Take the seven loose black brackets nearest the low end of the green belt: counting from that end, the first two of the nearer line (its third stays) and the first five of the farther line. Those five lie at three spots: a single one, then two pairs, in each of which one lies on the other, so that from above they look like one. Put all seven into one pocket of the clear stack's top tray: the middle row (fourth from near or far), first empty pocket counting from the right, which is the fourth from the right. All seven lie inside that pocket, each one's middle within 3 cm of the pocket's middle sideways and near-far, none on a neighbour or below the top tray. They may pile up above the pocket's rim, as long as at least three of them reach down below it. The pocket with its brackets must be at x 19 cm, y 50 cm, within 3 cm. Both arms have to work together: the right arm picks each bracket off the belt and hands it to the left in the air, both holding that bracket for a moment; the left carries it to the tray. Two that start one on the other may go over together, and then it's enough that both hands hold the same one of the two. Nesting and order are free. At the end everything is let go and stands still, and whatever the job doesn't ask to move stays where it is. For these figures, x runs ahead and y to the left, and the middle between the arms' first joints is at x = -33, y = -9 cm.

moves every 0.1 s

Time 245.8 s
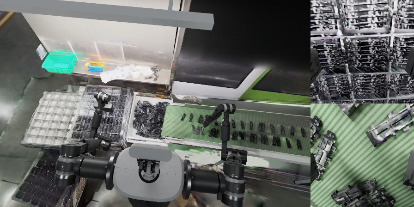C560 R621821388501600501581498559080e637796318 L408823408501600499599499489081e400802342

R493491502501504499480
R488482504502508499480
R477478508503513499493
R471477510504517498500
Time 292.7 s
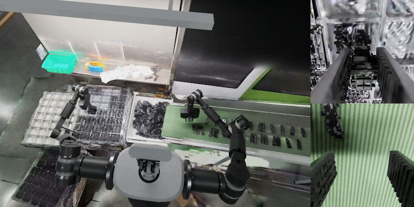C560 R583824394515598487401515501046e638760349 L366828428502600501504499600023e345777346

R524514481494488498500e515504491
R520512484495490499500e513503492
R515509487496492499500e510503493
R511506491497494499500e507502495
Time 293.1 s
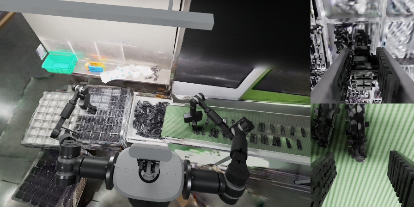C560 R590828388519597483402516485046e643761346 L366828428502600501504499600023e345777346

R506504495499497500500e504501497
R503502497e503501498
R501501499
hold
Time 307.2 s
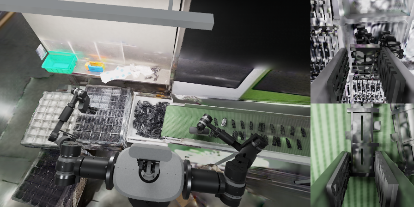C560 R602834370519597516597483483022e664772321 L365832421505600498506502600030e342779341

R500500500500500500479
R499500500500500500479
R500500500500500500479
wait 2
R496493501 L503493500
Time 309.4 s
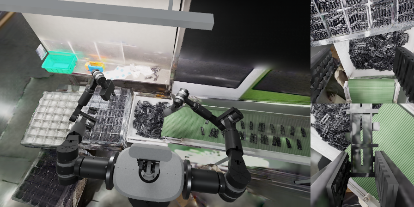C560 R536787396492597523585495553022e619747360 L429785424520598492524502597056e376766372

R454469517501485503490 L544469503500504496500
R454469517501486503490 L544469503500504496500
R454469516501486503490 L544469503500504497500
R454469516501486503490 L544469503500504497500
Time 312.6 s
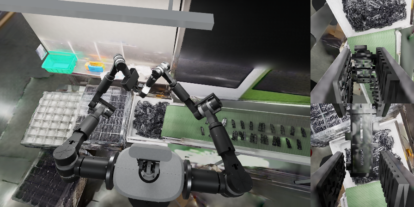C560 R486753416469594514540499592039e577717363 L476751421531594486540500592022e412743385

R500500500500500500516
hold
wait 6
L491510506500498499490e492508498
L464538519499493499490e470528493
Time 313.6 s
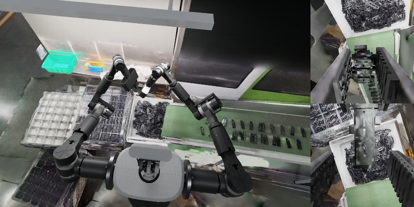C560 R486753416469594514540499592047e577717363 L473755423533594487537499593022e408746384

L427574530499488501490e442549483
L390603531499483504490e419563468
L425568515499489504490e448539476
L410572504500489507490e442536466
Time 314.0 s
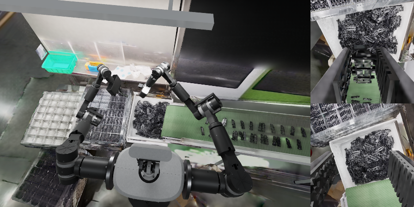C560 R486753416469594514540499592047e577717363 L438787434531595494520499598022e383765374

L365596499503487513490e416543445
L403567492499491511490e442526460
L405553482500494512490e447516459
L378556477503495516490e435514445
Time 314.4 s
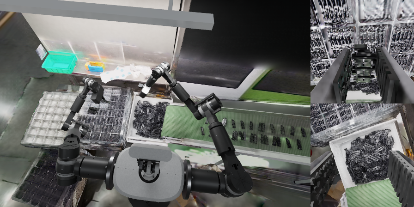C560 R486753416469594514540499592047e577717363 L392815431514599501509498600022e358776357

L381548469501495518490e439506446
L427526477500498512490e463500466
L471510489499499505490e485498486
L494502497
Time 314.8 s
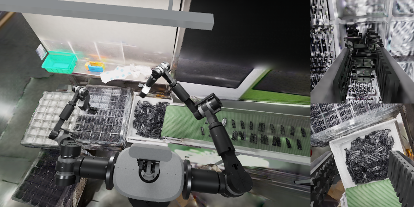C560 R486753416469594514540499592047e577717363 L366825424499600502506498600022e343777344

hold
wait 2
L500504501
L499508501500501499490
L499509500
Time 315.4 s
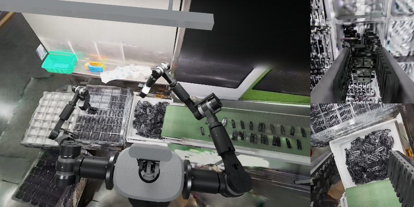C560 R486753416469594514540499592047e577717363 L366827425500600502507498600022e343777344

L499510499
L500510499
L501510499
L500507500
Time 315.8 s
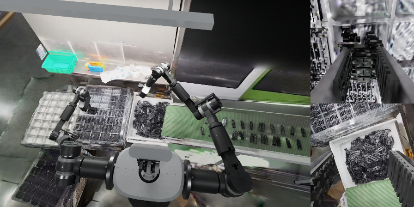C560 R486753416469594514540499592047e577717363 L366830425500600502506498600022e343778343

L500505500
L500502500500500500514
L500501499500500500508
hold
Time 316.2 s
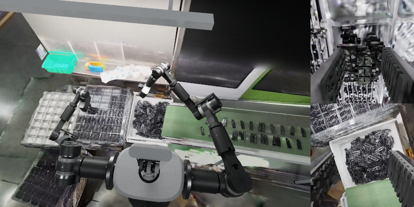C560 R486753416469594514540499592047e577717363 L365831425500600502506498600033e344779342

hold
hold
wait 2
L500492500
L500485500
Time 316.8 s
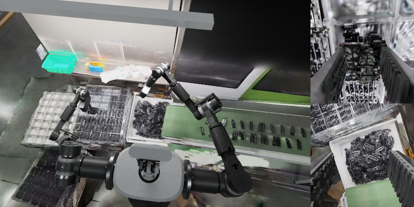C560 R486753416469594514540499592047e577717363 L366830424500600502507498600031e343778343

L500472501501500500520
L500462502501500500520
L499456503501500500526
L500452502501500500520
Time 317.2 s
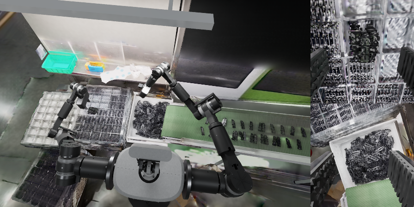C560 R486753416469594514540499592047e577717363 L366814424500600501507499600067e342773346

L500461503501500500506
L499471503
L499485502
L500496502
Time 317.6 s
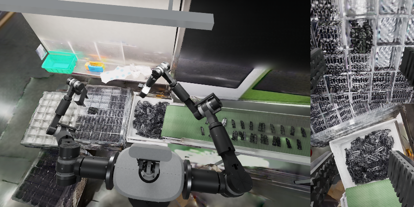C560 R486753416469594514540499592047e577717363 L366804425500600502507498600070e342769350

hold
hold
hold
hold
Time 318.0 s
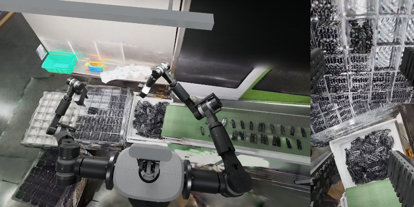C560 R486753416469594514540499592047e577717363 L366804425500600502507498600070e342769350

hold
hold
hold
hold
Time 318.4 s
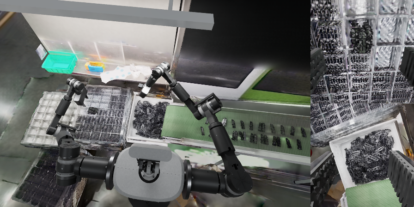C560 R486753416469594514540499592047e577717363 L366804425500600502507498600070e342769350

hold
hold
hold
hold
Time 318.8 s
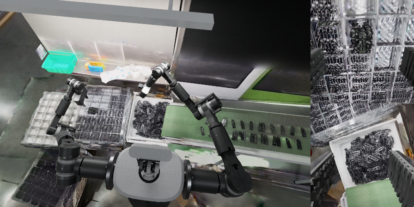C560 R486753416469594514540499592047e577717363 L366804425500600502507498600070e342769350

done
